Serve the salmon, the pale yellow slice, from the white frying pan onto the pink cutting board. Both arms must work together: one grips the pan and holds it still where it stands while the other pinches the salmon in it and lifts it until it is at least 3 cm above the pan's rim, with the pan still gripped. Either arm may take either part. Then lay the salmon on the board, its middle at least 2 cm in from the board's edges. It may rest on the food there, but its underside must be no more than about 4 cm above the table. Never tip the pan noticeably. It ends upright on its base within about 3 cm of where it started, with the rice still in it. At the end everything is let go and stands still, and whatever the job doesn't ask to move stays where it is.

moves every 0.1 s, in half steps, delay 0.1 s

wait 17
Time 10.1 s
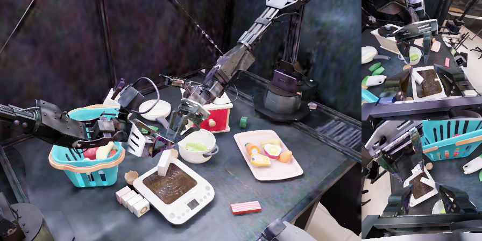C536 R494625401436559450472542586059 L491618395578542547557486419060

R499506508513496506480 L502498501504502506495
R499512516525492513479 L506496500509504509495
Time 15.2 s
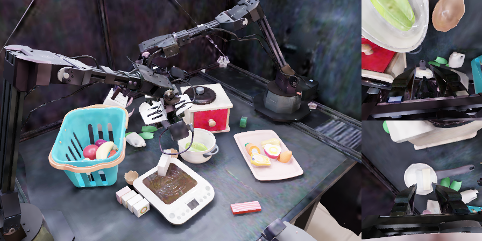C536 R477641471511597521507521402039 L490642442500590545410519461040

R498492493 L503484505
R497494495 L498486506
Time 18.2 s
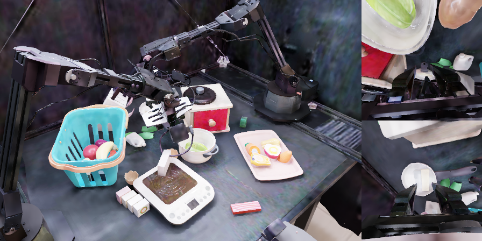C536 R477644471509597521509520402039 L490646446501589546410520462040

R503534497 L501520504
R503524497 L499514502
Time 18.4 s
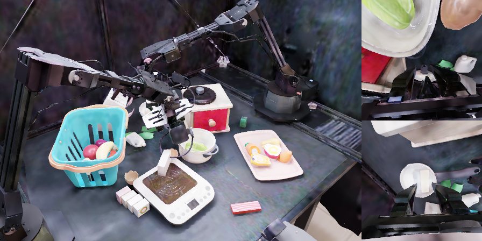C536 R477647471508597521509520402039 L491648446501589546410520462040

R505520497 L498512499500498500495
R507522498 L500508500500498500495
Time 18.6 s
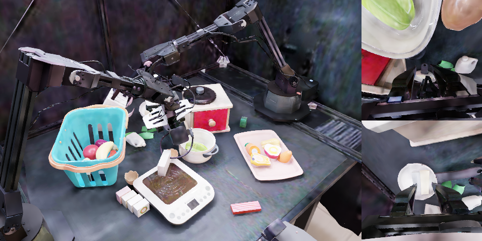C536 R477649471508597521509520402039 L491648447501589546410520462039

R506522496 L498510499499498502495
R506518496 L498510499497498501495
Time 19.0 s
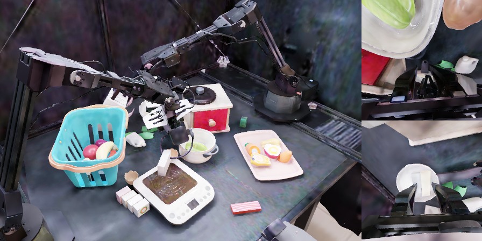C536 R477651471508597521509521403039 L490648447500589546410521462031

R508528494 L501510498498500499495
R510524495 L501508498500500500495
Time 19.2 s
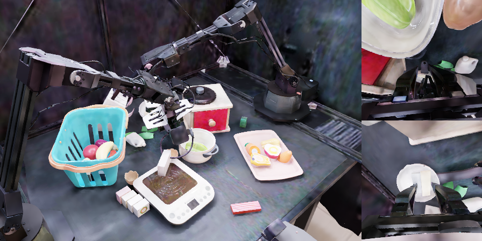C536 R476651471507597522509521403038 L490648447501589546410521461028

R510524495 L501508496500500500495
R509522491 L501508496499500502495
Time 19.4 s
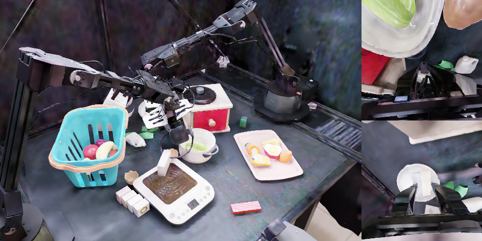C536 R476651471507597522509521403038 L490648447501589546410521461025

R511522491 L499508496497500501495
R511524491498500493500 L501508496498500499495
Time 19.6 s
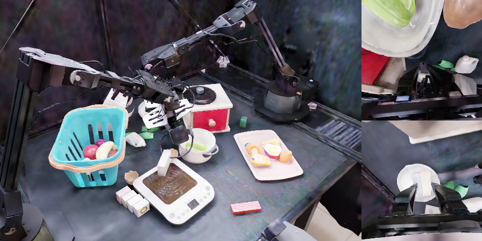C536 R476651471506597522509521403038 L490648447500589546410521461022

R511524491498500493500 L501510496498500499495
R511520491 L503510497500502500495
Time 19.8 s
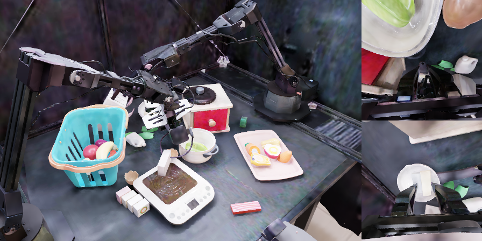C536 R476651471507597522509521403038 L490648447500589546410521461019

R511524491 L503508497500502500495
R513520492 L501508496499502502495
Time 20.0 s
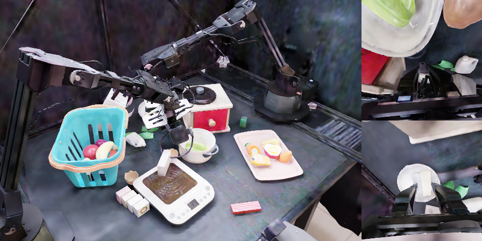C536 R476651471507597522509521403038 L490648447501589546410521461019

R511520491 L504508495499502502508
R511522491 L502508494
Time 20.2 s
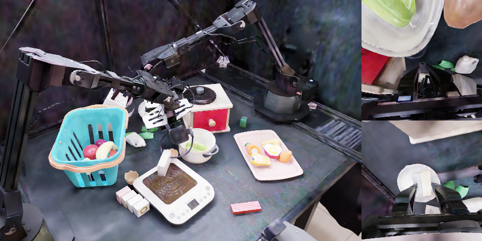C536 R476651471507597522509521403038 L490648447501589546410521461018

R512522489 L501506496
R513522492 L499510496
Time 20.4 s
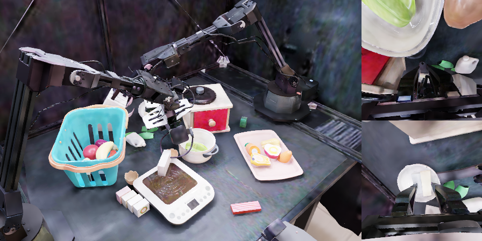C536 R476651471507597522509521403038 L490648447501589546410521461018

R511520491 L503508497
R511524491 L502508494
R513522492499500496462 L502508494
R511520491497500495462 L502508494
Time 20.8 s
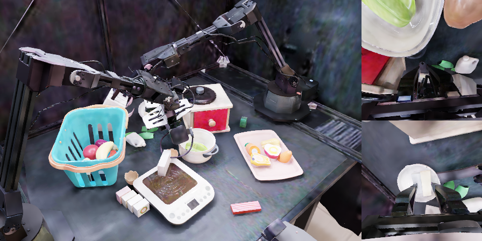C536 R476651472507597522509522403032 L490648447501589546410521461018

R515524486497500495474 L500510494
R513522485497500495477 L502510494
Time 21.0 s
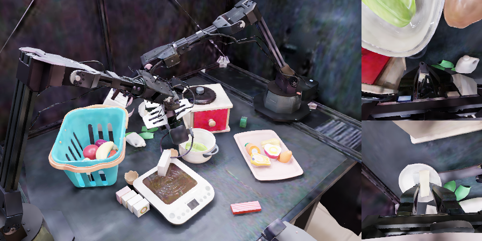C536 R476651472506597523509522403024 L490648447501588547410521462018

R513522485497500495477 L499510496
R515524486498500493477 L501508496
R513504485497500495490 L499508496
R513486487497500495490 L499510496
R513470485497500495490 L499508496
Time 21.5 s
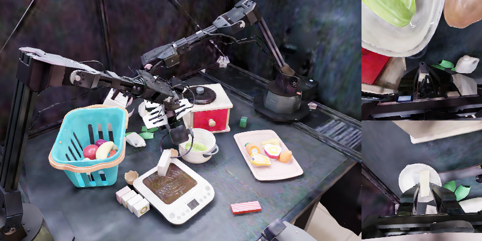C536 R476651472507597522509522403024 L490648447501588547410521462018

R512456489 L499508496
R503422491 L499508496
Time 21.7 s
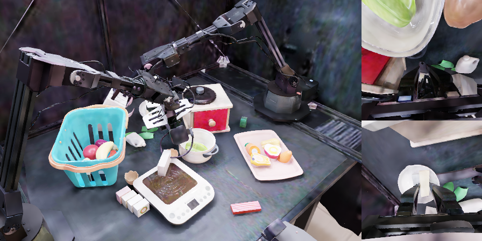C536 R478650471510597522509521403024 L490648447501588547410521462017

R496394494 L499510496
R496384492 L499508496
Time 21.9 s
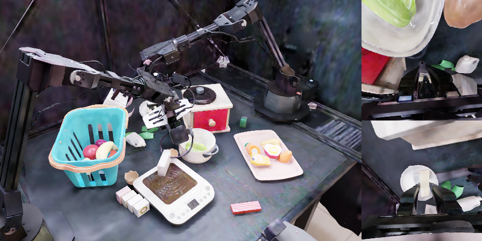C536 R478645471511597522510521403024 L490648447501588547410521462017

R497384497 L497508495
R497418495 L497508495
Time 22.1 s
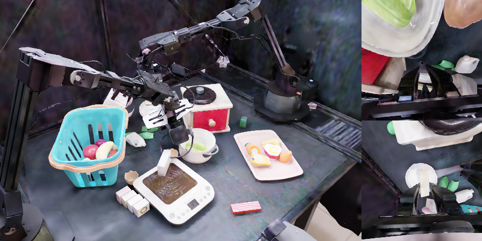C536 R478636471511597522510521403024 L490648447501588547410521462017

R499452496 L499508496
R497472497 L499508496
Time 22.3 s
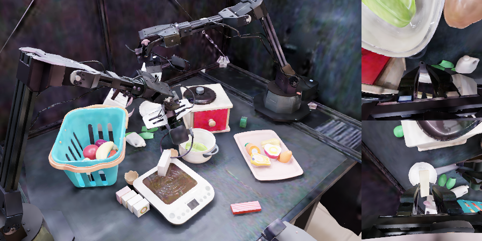C536 R478631471511597522510521403024 L490648447501588547410521462017

R499480497 L500508494
R497480497 L502510494
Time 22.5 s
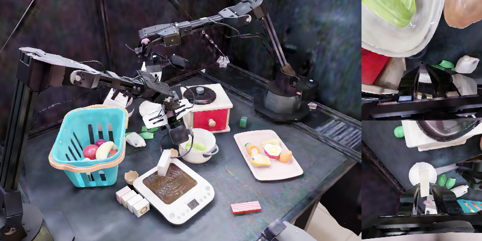C536 R478631471511597522510521403024 L490648447501588547410521462017

R497480495 L499508496
R497480495 L499508496
R499482497 L500508494
R497480495 L497510495
R497480497 L502508494
R497480495 L499508496
R499482496 L497510495
R498480493 L499510496
R499482497 L502508494
R499482497 L497510495
R499482497 L501508496
R499482496 L501506496
R497482495 L499508496
R497480497 L499508496
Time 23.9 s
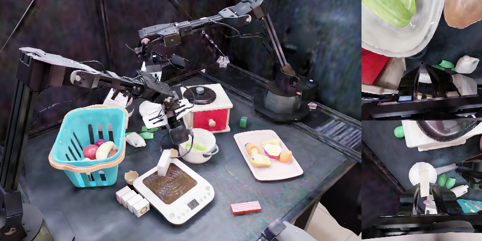C536 R478630471511597522510521403024 L490648447501588547410521462017

R497484495 L502506494
R499484497 L502508494
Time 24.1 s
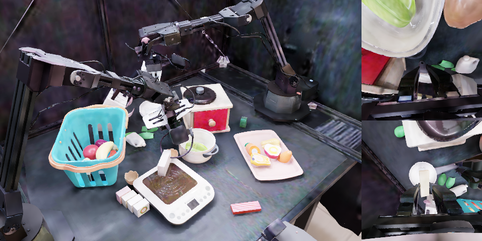C536 R478630471510597522510521403024 L490648447501588547410521462017

R499486496 L497508495
R499486496 L499506497
R499488497 L501506496
R501488496 L497508497
R499488497 L499506497
R499488496 L499506496
R499488497 L501504496
R499486497 L499506496
R501488498 L501504496
R499488496 L499506496
R499488497 L499506497
R499490496 L499506496
R499488496 L499506497
R499488496 L499506497
R499488496 L499508496
R497488495 L501504498
R499488497 L501502496
R499490496 L499504497
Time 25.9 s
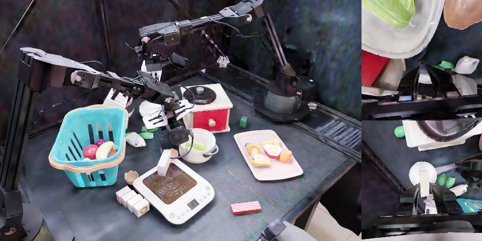C536 R478630471510597522510521403024 L490649447500589546410521462017

R501488496
R509478492497500501490 L499506496498500499523
R517466487496502501490 L501504496498500499523
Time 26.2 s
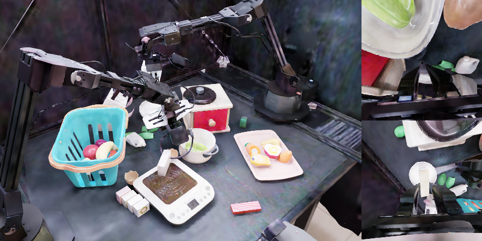C536 R478629471510597521510520403024 L490649447500589546410521462021

R535448478493504502490 L499504497498500499513
R552440471491504501490
